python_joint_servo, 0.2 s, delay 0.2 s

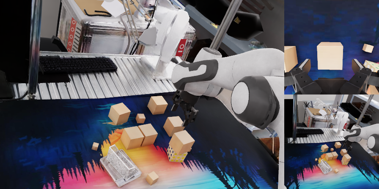R joints -13 46 -7 -86 6 132 22, 681 -229 92, 1 -1 -100, -100 -3 -1, 85. Camera -23 490 822, 67 -48 -57, -38 -88 29
arm.servo_j([-0.232, 0.796, -0.114, -1.498, 0.102, 2.305, 0.380])
arm.gripper.move(0.085)

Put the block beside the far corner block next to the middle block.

arm.servo_j([-0.239, 0.805, -0.112, -1.473, 0.106, 2.278, 0.377])
